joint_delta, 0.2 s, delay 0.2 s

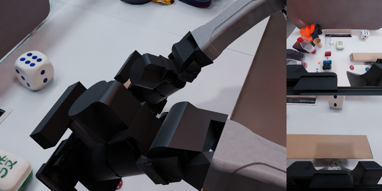R joints 39 119 81 -20 23 32, 392 -42 17, 61 0 -79, 1 -100 2, 47. L joints 1 74 77 -45 0 0, 338 308 253, 74 2 -67, 2 -100 0, 74. Camera 125 545 779, 29 -63 -73, -91 -41 0

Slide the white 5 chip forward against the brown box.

R528385542360519529527
